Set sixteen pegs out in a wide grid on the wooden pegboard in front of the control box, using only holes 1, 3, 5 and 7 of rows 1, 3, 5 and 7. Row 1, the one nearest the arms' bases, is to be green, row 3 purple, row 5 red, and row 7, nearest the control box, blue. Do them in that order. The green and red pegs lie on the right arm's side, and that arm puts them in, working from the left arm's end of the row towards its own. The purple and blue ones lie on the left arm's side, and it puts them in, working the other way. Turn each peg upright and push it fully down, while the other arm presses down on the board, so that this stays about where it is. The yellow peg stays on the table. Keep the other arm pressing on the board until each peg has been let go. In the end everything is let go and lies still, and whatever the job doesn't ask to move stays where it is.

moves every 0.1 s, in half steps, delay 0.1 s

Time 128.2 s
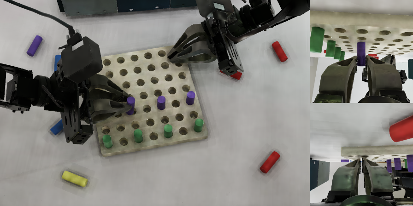C567 R509672347418554482520498402002 L492668323580558516476505597012

R500528490500498492500 L504512491
R500528490500498492500 L503512488
R501530488500498492500 L502510490
R500528490500498492500 L502510490
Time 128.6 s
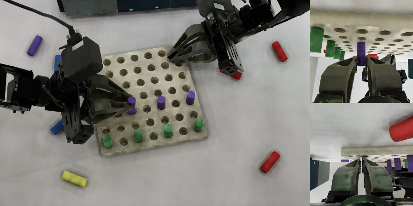C567 R509672347418554482520498402002 L492668323581557516476506597012

R500528490500498492500 L502510490
R501530488500498492500 L502510490
R500528490500498492500 L502510490
R501530488500496492500 L502510490
R500530490500496492500 L502510490
R500528490500498492500 L501510494
R501530488500498492500 L499510498
R500528490500498492500 L498508500
R500530490500496492500 L498510501
R500528490500498492500 L497510503
R500528490500498492500 L497508503
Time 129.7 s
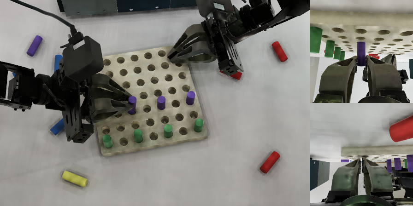C567 R509672347418554482520498402002 L492668323581557515478505597012

R500530490500496492500 L499510504
R500528490500498492500 L501510502
R500528490500498492500 L501510502
R500530490500496492500 L503504505
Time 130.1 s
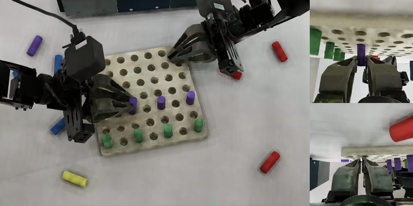C567 R509672347418554482520498402002 L493669323580558514478506597012

R500530490500496492500 L501506502
R500528490500498492500 L501508502
R501530488500498492500 L500510502
R500528490500498492500 L500512502
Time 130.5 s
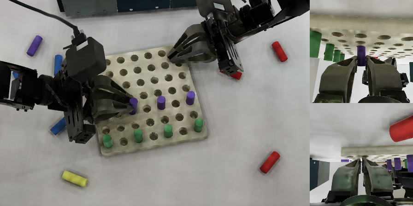C567 R509672347418554482520498402002 L493670323580558514478507597012

R501528488500496492500 L500512500
R500530490500496492500 L499512498
R500528490500498492500 L497512497
R501530488500498492500 L497512497
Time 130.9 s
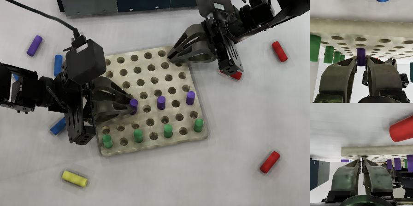C567 R509672347418554482520498402002 L493670323581557515478506597012

R500528490500498492500 L498510500
R501528488500496492500 L498510500
R500530490500496492500 L499512498
R500528490500498492500 L499512498
R501530488500498492500 L499510498
R500530490500496492500 L499510498
R501528488500496492500 L499510498
R500528490500498492500 L499510498498498500521
R500528490500498492500 L498510500498498500521
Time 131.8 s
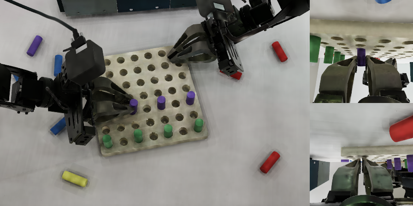C567 R509672347418554482520498402002 L493671323581557515478506597014

R500530490500496492500 L499510498498498500515
R501530488500498492500 L498504500
R500528490500498492500
R501530488500496492500
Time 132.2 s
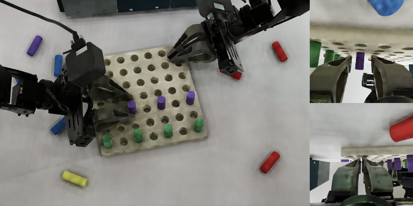C567 R509672347418554482520498402002 L493672323580557515477507597031

R500528490500498492500
R500528490500498492500 L494476501503506503500
R500528490500498492500 L487456501504510507500
R500530490500496492500 L482452508513518514500
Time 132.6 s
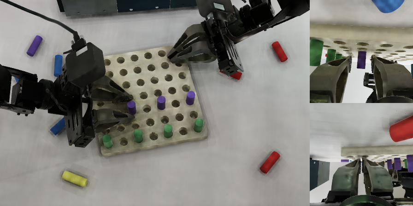C567 R509672347418554482520498402002 L492670323581558513480506598031

R500528490500498492500 L479462509520526521500
R500528490500498492500 L476474513523530524500
R501528488500496492500 L475478519522528526500
R501528488500496492500 L474484522524528528500
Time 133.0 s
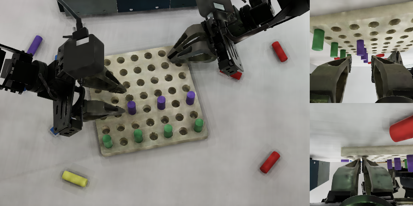C567 R509672347418554482520498402002 L489665323575566507495495600031

R500528490500498492500 L473484524524528528500
R500528490500498492500 L476486523524528528500
R502530490500498492500 L476486523526526529500
R501528488500496492500 L480488522526526529500
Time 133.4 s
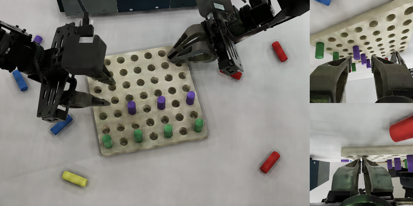C567 R509672347418554482520498402002 L483664326563577504514483598031

R500530490500496492500 L480488524526528529500
R500528490500498492500 L481490526526528529500
R501530488500498492500 L479490526526526529500
R500530490500496492500 L481488526526526529500
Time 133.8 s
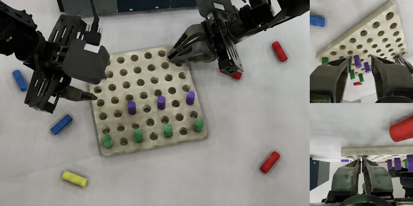C567 R509672347418554482520498402002 L478664328550587505534475591031

R501528488500496492500 L481488526526526529500
R500528490500498492500 L481488528528526529500
R500528490500498492500 L481488528528526529500
R500528490500498492500 L481490528528528528500
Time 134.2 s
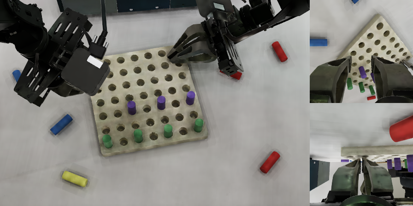C567 R509672347418554482520498402002 L473664331534593510553472580031

R501528488500496492500 L480488530528528528500
R500528490500498492500 L478490530526528527500
R500528490500498492500 L478490530527528525500
R500530490500496492500 L479492528527528525500
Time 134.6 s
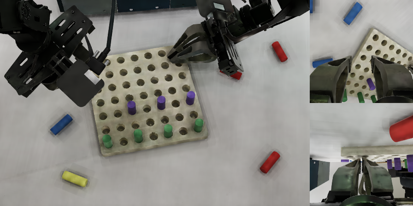C567 R509672347418554482520498402002 L468664335520596519571473565031

R501530488500496492500 L479492526525528525500
R500528490500498492500 L489492518519520517500
R500528490500498492500 L489494518517522514500
R500528490500498492500 L485494521519524517500
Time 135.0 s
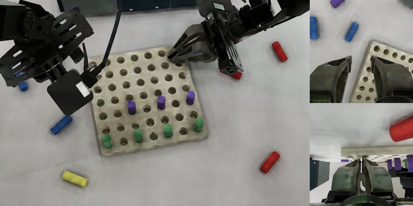C567 R509672347418554482520498402002 L464664339510596528583476551031

R500530490500496492500 L487494518518520513500
R500530490500496492500 L486496517516520512500
R500528490500498492500 L483498520517524514500
R501530488500498492500 L483498520516520512500
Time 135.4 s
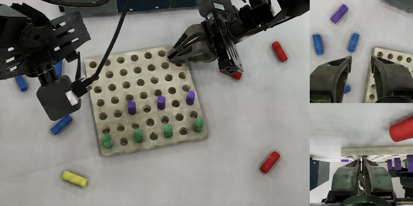C567 R509672347418554482520498402002 L461664342506594535591481537031

R500528490500498492500 L481500520514520512500
R501528488500496492500 L476502521514522512500
R500528490500498492500 L475506519514522512500
R500528490500498492500 L475506519512524509500
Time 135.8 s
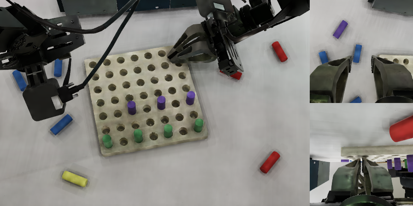C567 R509672347418554482520498402002 L457663346503591542597486522031

R501530488500496492500 L477508519510524509500
R500530490500496492500 L477508519508522508500
R502528490500498492500 L483508512507516506500
R501530488500498492500 L485508511505516503500
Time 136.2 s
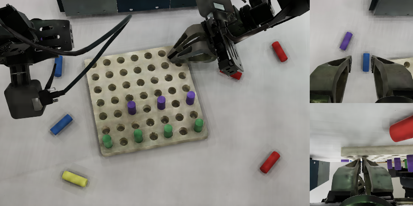C567 R509672347418554482520498402002 L452664349504589546599492508031

R500528490500498492500 L485508511505516503500
R501528488500496492500 L485508511503516503500
R500530490500496492500 L487508509503514503500
R500528490500498492500 L489508510504514501500
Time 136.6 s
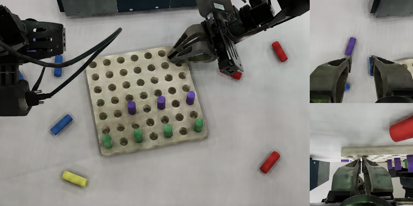C567 R509672347418554482520498402002 L450666351505588548600495498031

R501530488500498492500 L490506508502512500500
R500528490500498492500 L490506508502510500500
R501528488500496492500 L492504506502510500500
R500528490500498492500 L496506507500510500500
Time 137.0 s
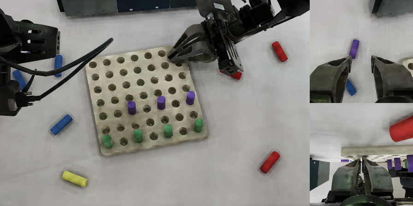C567 R509672347418554482520498402002 L448667352507587549600496491031

R500528490500498492500 L494504509500508500500
R500528490500498492500 L494504509500508498500
R500528490500498492500 L495502511500508498500
R500528490500498492500 L497500512500508498500
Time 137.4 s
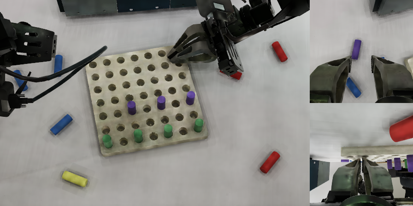C567 R509672347418554482520498402002 L446668352509587549599498487031

R500528490500498492500 L498500510500508500500
R500530490500496492500 L498502510500510500500
R500528490500498492500 L496504509500510500500
R502528490500498492500 L498502510500508498500
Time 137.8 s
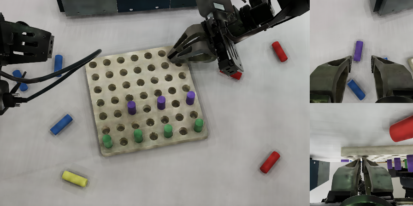C567 R509672347418554482520498402002 L445669353510587548598498482031

R500528490500498492500 L498502510500508498500
R500530490500496492500 L500504510500508500500
R500530490500496492500 L500502508
R500528490500498492500 L502498507
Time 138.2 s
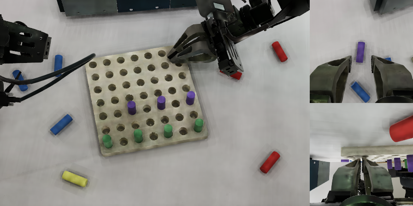C567 R509672347418554482520498402002 L444670354511587547597499478031

R501530488500498492500 L503498505
R500530490500496492500 L501498504
R501528488500496492500 L503496505
R500528490500498492500 L501498504
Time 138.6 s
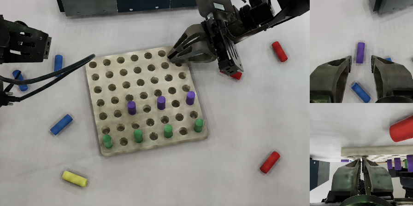C567 R509672347418554482520498402002 L444670354512587547597499477031

R500528490500498492500
R501530488500498492500
R500530490500496492500
R501530488500496492500
R500528490500498492500
R500528490500498492500 L498506501498508500500
R500530490500496492500 L493514502498514501500
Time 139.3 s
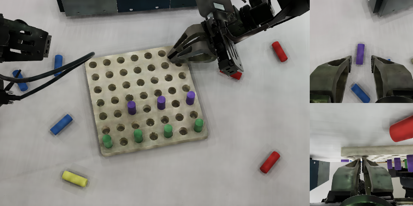C567 R509672347418554482520498402002 L445670355513587547597499476031

R501530488500498492500 L493522504498518501500
R500528490500498492500 L495526503497518503500
R501530488500496492500 L500524502498512501500
R501528488500496492500 L502520500500506502500
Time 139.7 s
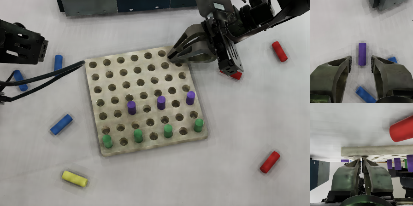C567 R509672347418554482520498402002 L444674355516588544595499468031

R500528490500498492500 L500516500
R500528490500498492500 L500512500
R500530490500496492500 L500510498
R501528488500496492500 L499512496
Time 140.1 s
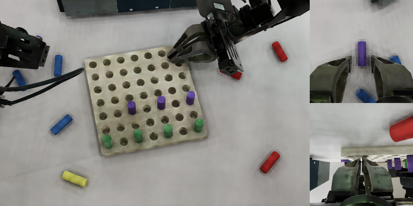C567 R509672347418554482520498402002 L444677355517588544594499466031

R500528490500498492500 L501510496500500500470
R500528490500498492500 L499508494498498500470
R500528490500498492500 L498508491498500500483
R500528490500498492500 L498508491498500501489
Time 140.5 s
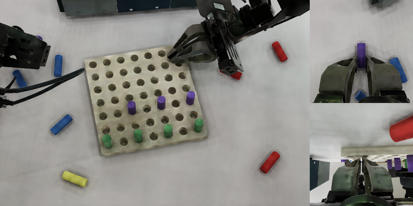C567 R509672347418554482520498402002 L444677356517588545594499466012

R500528490500498492500 L498508491498500501490
R501530488500496492500 L496508491498500501490
R500528490500498492500 L497494495496498499490
R500528490500498492500 L499480496497494495490
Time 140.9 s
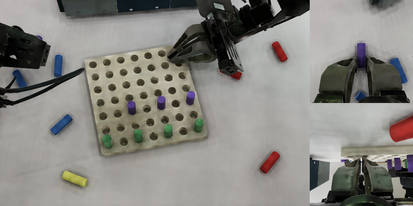C567 R509672347418554482520498402002 L444677356518588545594498467012

R501528488500496492500 L501470494497486487490
R501528488500496492500 L508462494499478477490
R500528490500498492500 L514464485496474472490
R500528490500498492500 L517466480495472470490
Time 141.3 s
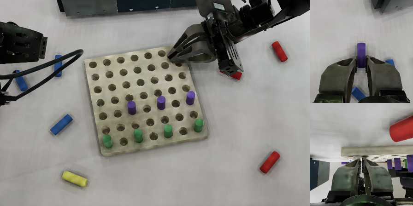C567 R509672347418554482520498402002 L445673355521587545597488478012

R500530490500496492500 L522468479493472469490
R501528488500496492500 L520472478491472469490
R500528490500498492500 L515480481495482478490
R500528490500498492500 L515482481493482478490
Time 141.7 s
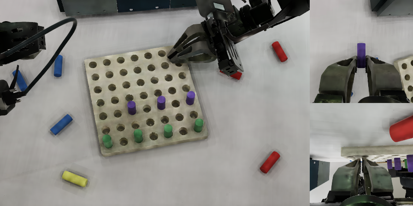C567 R509672347418554482520498402002 L448669351528585545595470496012

R501528488500496492500 L518482478490478475490
R500528490500498492500 L516484483493482480490
R500528490500498492500 L519484480493484480490
R501528488500496492500 L520484476488478474490
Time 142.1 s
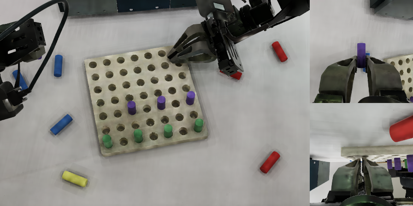C567 R509672347418554482520498402002 L450668348534583544590458509012

R501528488500496492500 L517486481491482479490
R500528490500498492500 L517488481491484479490
R500528490500498492500 L520486476488480474490
R500530490500496492500 L517488480489482479490
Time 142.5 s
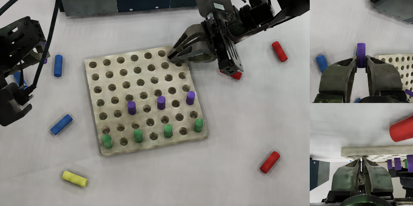C567 R509672347418554482520498402002 L453666345540581543582448523012

R500528490500498492500 L517488480487482478490
R501530488500498492500 L520488476483478475490
R501528488500496492500 L517488481488484481490
R501528488500496492500 L518490478486484480490
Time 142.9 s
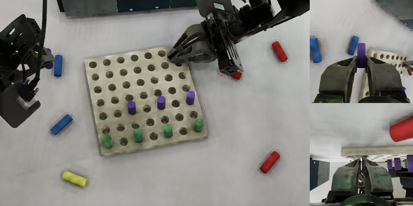C567 R509672347418554482520498402002 L456665342545579541571440537012

R500528490500498492500 L521490474483480475490
R500528490500498492500 L517490480486486480490
R500530490500496492500 L517490480484484480490
R501528488500496492500 L520490476481480477490
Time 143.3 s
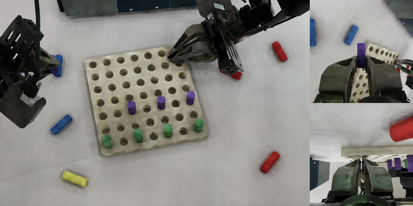C567 R509672347418554482520498402002 L459664338550577539559437550012

R500528490500498492500 L517492480486484480490
R500528490500498492500 L520492478484484480490
R500528490500498492500 L522490477479480476490
R500528490500498492500 L517492480484486482490
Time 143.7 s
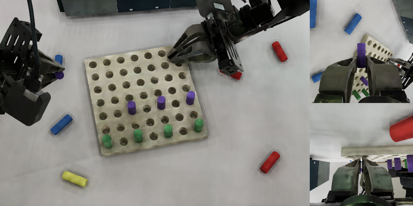C567 R509672347418554482520498402002 L462664335555575537545436562012

R501528488500496492500 L520492478482486481490
R501528488500496492500 L523492475477482478490
R500528490500498492500 L518494478482488481490
R500528490500498492500 L520494476482488481490
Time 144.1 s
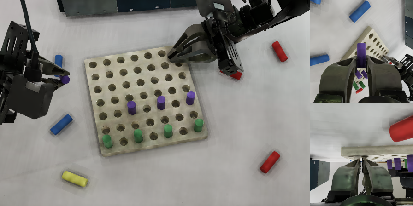C567 R509672347418554482520498402002 L465663332560572534531440574012

R501528488500496492500 L523494473477484478490
R501528488500496492500 L518496478481486483490
R500528490500498492500 L520498476478486482490
R500528490500498492500 L523498473472484479490
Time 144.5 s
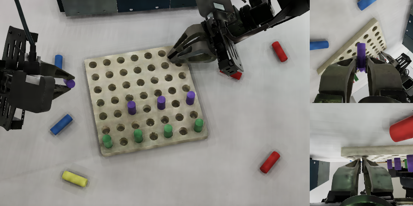C567 R509672347418554482520498402002 L467662329564570532518446582012

R500528490500498492500 L520500476479488485490
R501530488500496492500 L521500472477490484490
R501528488500496492500 L526500469472486481490
R500528490500498492500 L523500475480490483490
